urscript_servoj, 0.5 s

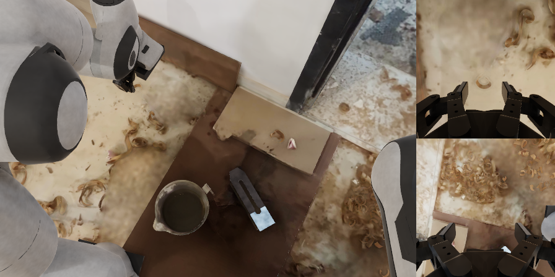R joints -8 -42 -12 -161 -9 119 33, 295 -339 260, 0 0 -100, -100 0 0, 85. L joints 2 14 4 -138 2 152 64, 497 292 74, 0 3 -100, -97 24 1, 49. Camera 59 -19 946, 34 8 -94, 24 -97 0
servoj([-0.1343, -0.7385, -0.2134, -2.8093, -0.1589, 2.0757, 0.5673]) # right
rq_move(1) # right
servoj([0.0415, 0.2468, 0.0716, -2.4000, 0.0267, 2.6470, 1.1128]) # left
rq_move(107) # left

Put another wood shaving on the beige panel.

rq_move(0) # right
servoj([0.0966, 0.3285, 0.0456, -2.3675, -0.0305, 2.6932, 1.2171]) # left
rq_move(108) # left
